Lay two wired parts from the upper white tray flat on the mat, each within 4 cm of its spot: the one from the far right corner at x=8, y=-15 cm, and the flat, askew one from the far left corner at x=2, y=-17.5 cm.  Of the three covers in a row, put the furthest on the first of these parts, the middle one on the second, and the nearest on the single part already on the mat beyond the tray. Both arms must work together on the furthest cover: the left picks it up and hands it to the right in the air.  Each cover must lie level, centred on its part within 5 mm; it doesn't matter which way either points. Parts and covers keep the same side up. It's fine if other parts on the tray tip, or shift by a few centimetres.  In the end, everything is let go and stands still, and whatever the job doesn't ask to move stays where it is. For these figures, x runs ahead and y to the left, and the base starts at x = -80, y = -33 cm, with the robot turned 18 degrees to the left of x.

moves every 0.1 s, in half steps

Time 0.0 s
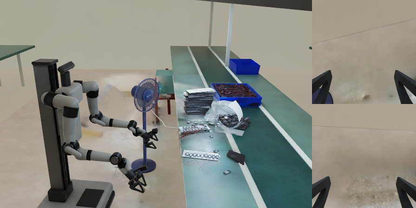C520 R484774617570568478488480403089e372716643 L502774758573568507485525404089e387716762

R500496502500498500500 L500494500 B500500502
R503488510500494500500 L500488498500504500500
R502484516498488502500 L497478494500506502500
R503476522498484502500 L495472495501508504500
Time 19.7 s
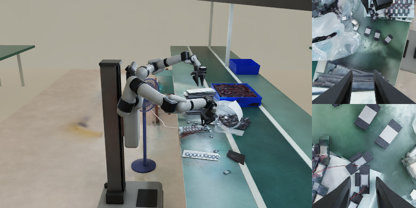C520 R583707701478590538586500552033e519643631 L580653752510587451402499478029e493630801

hold
hold
hold
R500502502
R498504502
hold
R498504498
R498506498
R498504500
R498504498
R498504498
R498504498
R498504498
R498504498
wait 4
R500502500
hold
R500502500
R500504500
hold
hold
hold
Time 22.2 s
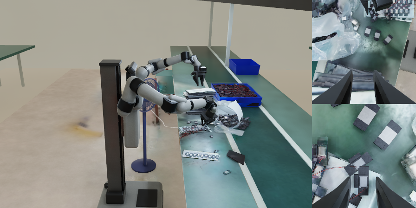C520 R583707702478590538586499552033e519643632 L580653752510587451402499478029e493630801

hold
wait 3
R500500500498500500478
R500500500498500500479
R500500500500500502490
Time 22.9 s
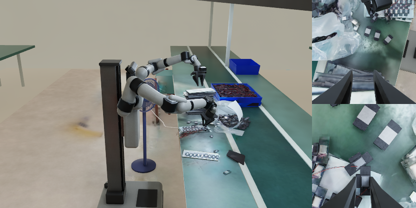C520 R583708702478590538585499552018e519643632 L580653752510587451402499478029e493630801

R500500498500500502494
R500498498500500500494
R498498498500500500494
R498492498498500502504
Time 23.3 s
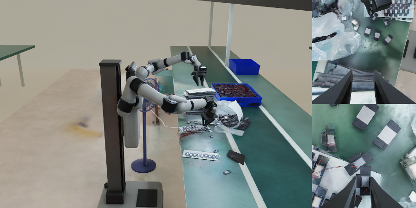C520 R583708702478590538585499552018e519643632 L580653752510587451402499478029e493630801

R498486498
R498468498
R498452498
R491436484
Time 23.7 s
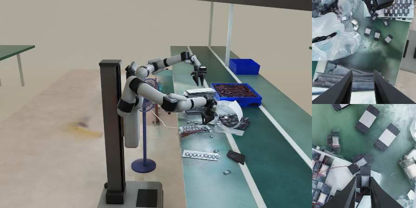C520 R582703702476590537585500553014e519641631 L580653752510587451402499478029e493630801

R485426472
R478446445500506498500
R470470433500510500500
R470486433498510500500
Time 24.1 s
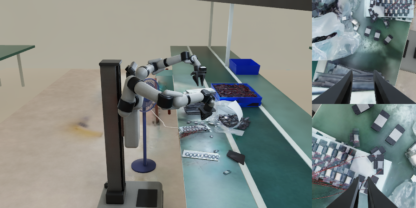C520 R577694693478590538586499551010e513635625 L580653752510587451402499478029e493630801

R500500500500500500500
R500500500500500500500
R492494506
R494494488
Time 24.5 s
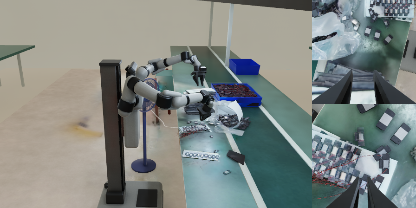C520 R576695693478590538586499552010e512634623 L580653752511587451403499478029e493630801

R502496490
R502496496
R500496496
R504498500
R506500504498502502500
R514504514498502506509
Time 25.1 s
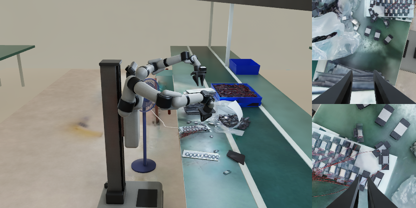C520 R577695692478590538587500550010e512634623 L580653752511587451403499478029e493630801

R517508525498500510509
R519514531496500512515
R517516531496502512511
R511510526496502510506e521500541
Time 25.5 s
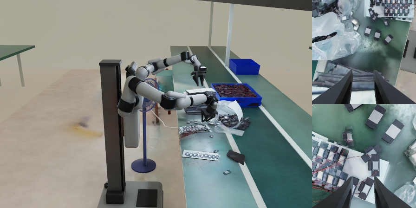C520 R581699697472589536587508549028e518638631 L580653752511587451403499478029e493630801

R509508520498500506500e515494534
R508508512
R506504514500498502500
R504502510
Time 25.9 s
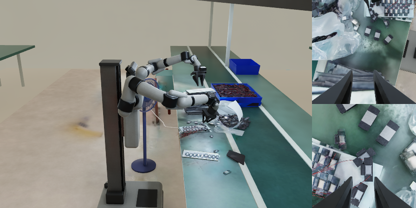C520 R583701700470589536587510549029e520638635 L580653752511587451403499478029e493630801

R500506506
R500510502
R500512502e502494510
R500510500e500490510
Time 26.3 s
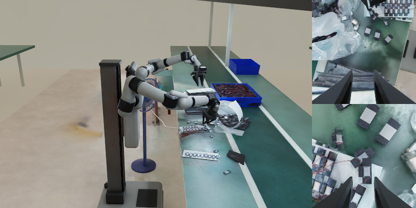C520 R583705700469588535586511549029e521639637 L580653752511587451403499478029e493630801

R498504502
R502492506
R502490504
R502492504
R502492504
R502492502
R502492502
R502492502
R502492502
R502492502
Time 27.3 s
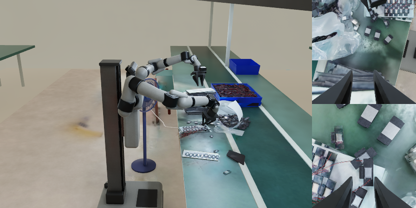C520 R583705700469589534586511549029e521638637 L580653752511587451403499478029e493630801

R502494502
R502494502
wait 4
R498500506
R496502510
